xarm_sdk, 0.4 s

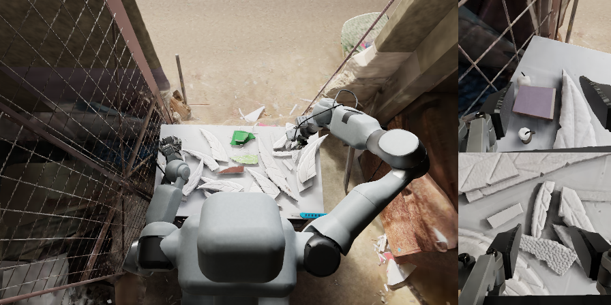R 462 -241 125, -7 24 -97, 97 25 0, 49. L 495 338 58, 67 32 -67, 43 -90 0, 63. Camera 6 13 1389, 31 2 -95, 3 -100 -1
right.set_servo_cartesian([462.3, -241.4, 125.2, -179.8, -14.6, 104.7])
right.set_gripper_position(418)
left.set_servo_cartesian([494.6, 338.3, 58.3, -179.7, -48.1, 25.0])
left.set_gripper_position(532)

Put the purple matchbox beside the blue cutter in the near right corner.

right.set_servo_cartesian([479.6, -284.8, 133.6, -179.7, -14.2, 99.0])
right.set_gripper_position(422)
left.set_servo_cartesian([495.5, 336.0, 58.2, -179.8, -48.0, 24.9])
left.set_gripper_position(520)
